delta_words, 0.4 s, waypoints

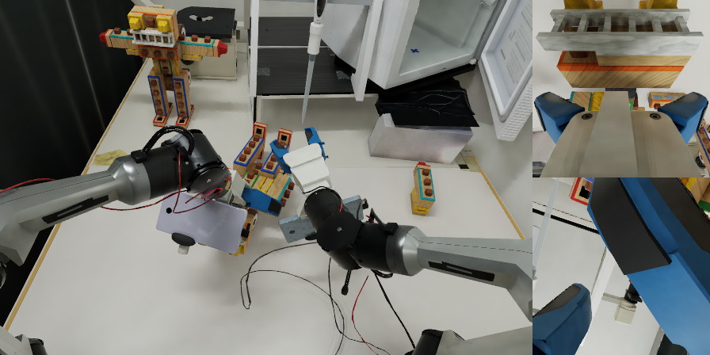R 77 493 531, -14 30 95, -92 31 -23, 53. L -29 599 461, 14 91 39, -95 1 32, 29. Camera 705, 4 75 66, 100 -5 0

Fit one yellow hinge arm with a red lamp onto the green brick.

R right 43 up 19 away 38 tipnear 1 cw 4 tipleft 7 open 1 L right 13 down 5 near 9 tipaway 2 ccw 2 close 29
